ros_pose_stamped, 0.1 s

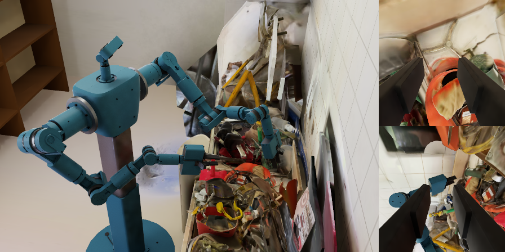R 507 116 261, 71 68 -18, -11 -14 -98, 26. L 694 407 129, 34 2 -94, 7 -100 1, 37. Base. Head 21 48. Camera 1145 -1068 1366, -45 69 -56, 83 55 0
right_pose: {position: {x: 0.5072, y: 0.1156, z: 0.2614}, orientation: {x: -0.709, y: 0.293, z: -0.257, w: 0.588}}
right_gripper: {position: 0.0255}
left_pose: {position: {x: 0.6936, y: 0.4071, z: 0.1287}, orientation: {x: -0.984, y: -0.034, z: -0.172, w: 0.003}}
left_gripper: {position: 0.0369}
base: {forward: 0.0000, left: 0.0000, turn_left: 0.000}
head: {pan: 0.359, tilt: 0.831}

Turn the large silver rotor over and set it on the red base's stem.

right_pose: {position: {x: 0.5048, y: 0.1628, z: 0.2483}, orientation: {x: -0.678, y: 0.285, z: -0.263, w: 0.625}}
right_gripper: {position: 0.0257}
left_pose: {position: {x: 0.7120, y: 0.4119, z: 0.1197}, orientation: {x: -0.982, y: -0.037, z: -0.183, w: 0.009}}
left_gripper: {position: 0.0358}
base: {forward: -0.0002, left: 0.0002, turn_left: 0.000}
head: {pan: 0.357, tilt: 0.830}
